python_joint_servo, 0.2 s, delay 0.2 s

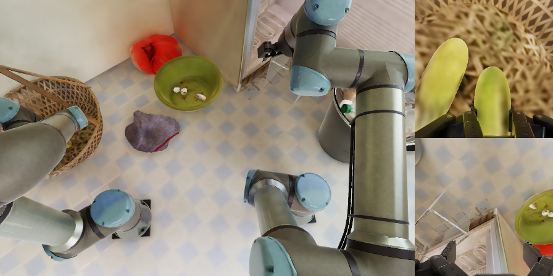R joints 77 -126 112 -104 -84 -11, 369 -233 425, 48 0 -88, 0 100 -1, 87. L joints 117 -88 134 -149 -94 -198, 344 612 86, 24 4 -97, 69 -71 14, 35. Camera -184 16 991, 46 -2 -89, -8 -100 -2
right.servo_j([1.343, -2.208, 1.960, -1.821, -1.474, -0.201])
right.gripper.move(0.087)
left.servo_j([2.039, -1.542, 2.331, -2.593, -1.645, -3.463])
left.gripper.move(0.035)

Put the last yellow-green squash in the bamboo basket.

left.servo_j([2.037, -1.521, 2.339, -2.621, -1.644, -3.464])
left.gripper.move(0.000)
